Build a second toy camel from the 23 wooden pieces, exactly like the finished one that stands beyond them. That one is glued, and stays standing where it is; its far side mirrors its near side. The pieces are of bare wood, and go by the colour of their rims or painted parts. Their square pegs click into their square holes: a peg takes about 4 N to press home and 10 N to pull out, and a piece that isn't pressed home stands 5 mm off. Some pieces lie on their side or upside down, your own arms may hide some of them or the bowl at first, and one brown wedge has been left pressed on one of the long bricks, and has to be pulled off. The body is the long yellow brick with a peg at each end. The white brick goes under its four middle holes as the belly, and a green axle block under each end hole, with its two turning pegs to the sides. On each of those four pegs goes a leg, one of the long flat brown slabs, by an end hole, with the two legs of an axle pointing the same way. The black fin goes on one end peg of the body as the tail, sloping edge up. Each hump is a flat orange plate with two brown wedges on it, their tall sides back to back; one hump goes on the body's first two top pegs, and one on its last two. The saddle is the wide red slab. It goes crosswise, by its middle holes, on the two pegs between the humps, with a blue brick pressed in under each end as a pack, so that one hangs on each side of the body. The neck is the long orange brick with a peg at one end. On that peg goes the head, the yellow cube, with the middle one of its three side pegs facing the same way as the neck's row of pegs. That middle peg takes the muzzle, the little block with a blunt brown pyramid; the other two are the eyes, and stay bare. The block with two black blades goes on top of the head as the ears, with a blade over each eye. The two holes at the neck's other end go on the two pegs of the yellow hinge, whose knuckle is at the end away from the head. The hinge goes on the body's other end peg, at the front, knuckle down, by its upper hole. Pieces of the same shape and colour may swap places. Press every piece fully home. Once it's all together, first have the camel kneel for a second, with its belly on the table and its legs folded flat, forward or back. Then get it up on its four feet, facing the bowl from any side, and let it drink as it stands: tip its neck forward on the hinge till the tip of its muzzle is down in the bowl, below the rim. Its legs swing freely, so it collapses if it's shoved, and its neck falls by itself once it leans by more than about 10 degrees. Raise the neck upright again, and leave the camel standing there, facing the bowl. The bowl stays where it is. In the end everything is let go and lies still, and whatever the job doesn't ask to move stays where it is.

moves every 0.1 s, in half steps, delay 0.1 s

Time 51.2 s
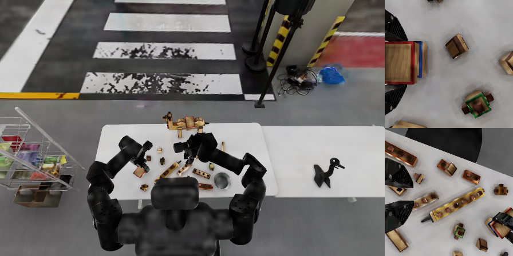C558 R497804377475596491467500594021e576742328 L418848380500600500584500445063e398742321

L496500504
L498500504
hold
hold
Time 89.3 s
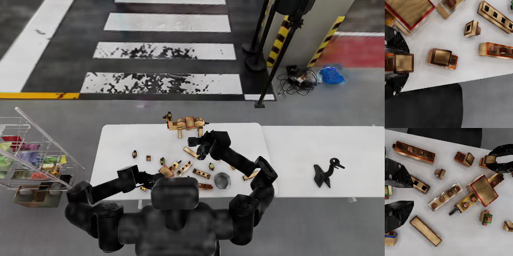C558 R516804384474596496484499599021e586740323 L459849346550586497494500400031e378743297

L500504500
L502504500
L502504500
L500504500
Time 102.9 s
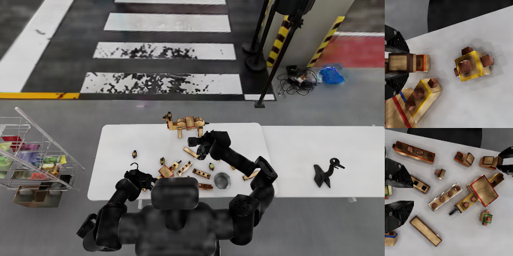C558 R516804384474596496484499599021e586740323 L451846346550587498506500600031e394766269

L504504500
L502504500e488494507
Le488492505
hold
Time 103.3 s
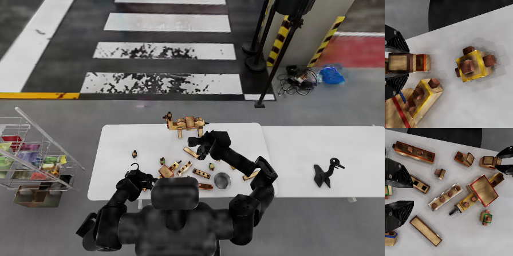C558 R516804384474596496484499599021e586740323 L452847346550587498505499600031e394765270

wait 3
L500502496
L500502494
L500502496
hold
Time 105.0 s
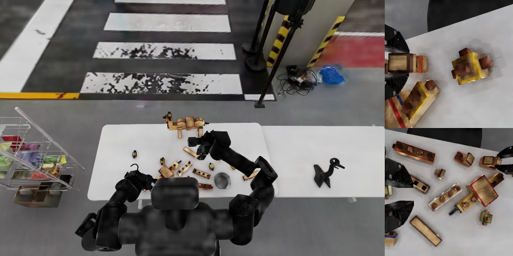C558 R516804384474596496484499599021e586740323 L451848345550586498506499600031e393765270

L502506500
L502508500
L502508498
L500504498
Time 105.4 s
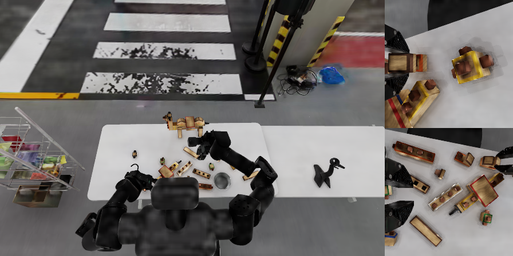C558 R516804384474596496484499599021e586740323 L451849345551586498506499600031e393765270

Le492496505
hold
hold
hold
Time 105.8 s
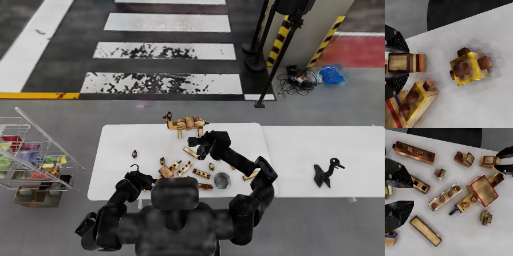C558 R516804384474596496484499599021e586740323 L451849345550586498506499600031e393765270

hold
L500502500
L500506496500498498490
L498510494
L496512494
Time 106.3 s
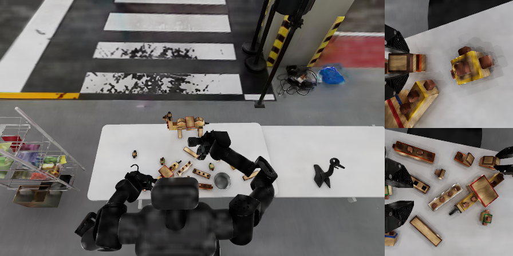C558 R516804384474596496484499599021e586740323 L452849345551586499505498600031e393765270

L496512494496498502490
L496514494
L496512494
L496508494
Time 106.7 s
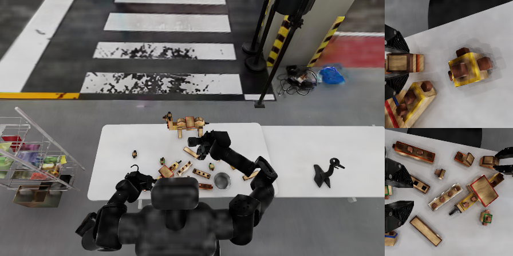C558 R516804384474596496484499599021e586740323 L452850345551586498504499600031e393765270

L498504496
L498502498500500500490
hold
L498500500
hold
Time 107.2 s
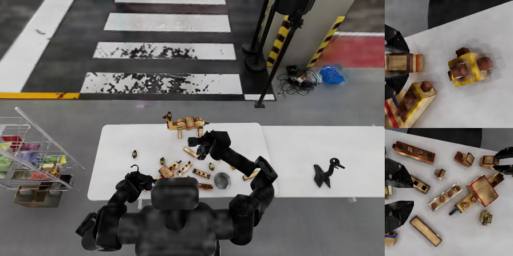C558 R516804384474596496484499599021e586740323 L452851345551586498504499600031e393765270

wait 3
L498502498500500500514
L500502498500500500512
L500500498500500500510
hold
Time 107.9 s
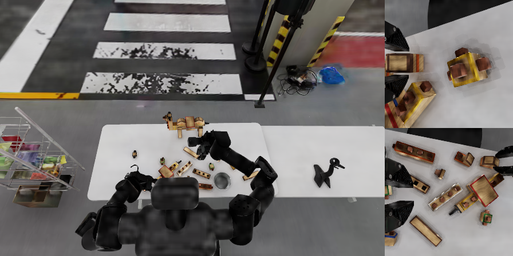C558 R516804384474596496484499599021e586740323 L451851345551586498504499600039e393765270

hold
hold
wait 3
L496486500
L490472501
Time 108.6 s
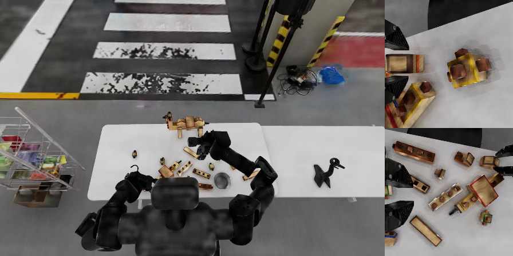C558 R516804384474596496484499599021e586740323 L451850345551586498504499600042e393764270

L482456503504506506500
L478446505509510509500
L463450524525522522500
L449460541536534536500
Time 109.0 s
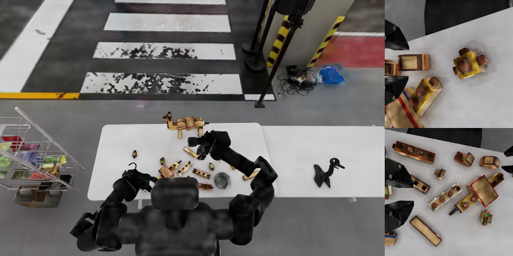C558 R516804384474596496484499599021e586740323 L447842347546589501510494599042e388761270

L445470552539540540500
L444476562541540539500
L438484566540538537500
L436490566538538538500
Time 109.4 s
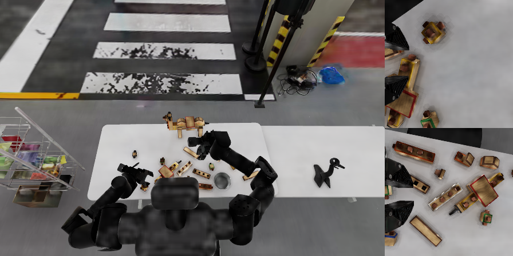C558 R516804384474596496484499599021e586740323 L434836358521596519540474588042e381755273

L432496568537536540500
L430500569537536540500
L430504571539538540500
L430508571537536542500
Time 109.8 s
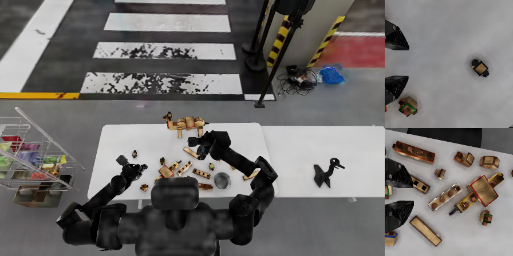C558 R516804384474596496484499599021e586740323 L420834374503590544570467563042e376750276

L432512568537536542500
L434514570537536540500
L434522568535534540500
L438524568537534540500
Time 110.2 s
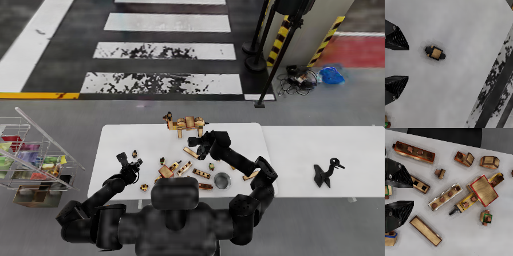C558 R516804384474596496484499599021e586740323 L407835390494572569592477532042e376749278

L450536563537534540500
L456548559537534540500
L472550540519518523500
L479546521503500508500
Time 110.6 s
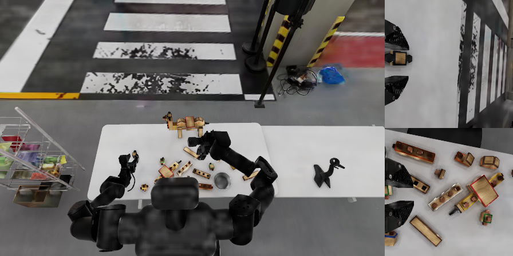C558 R516804384474596496484499599021e586740323 L399842403498550587600497504042e383755282

L493516516
L498504506
hold
hold
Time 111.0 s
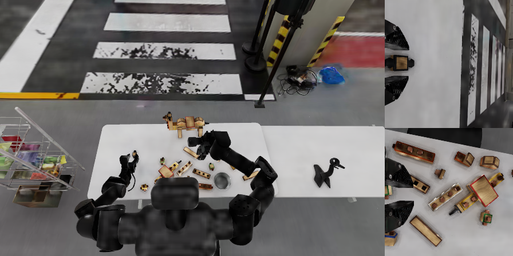C558 R516804384474596496484499599021e586740323 L397845405496549587600499505042e388759285

L497516510498500502513
L497528518498500502513
L499524516500500500510
L497518514
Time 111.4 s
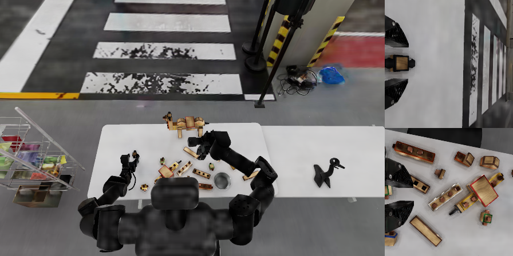C558 R516804384474596496484499599021e586740323 L397849407496549587600500504052e391760288

L497518512
L499516512
L499512508
L499510508
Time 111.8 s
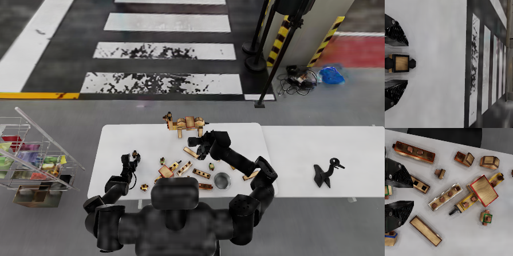C558 R516804384474596496484499599021e586740323 L397852409496549587600500505054e396762291

L501510508
L501510508
L499510508
L500508506
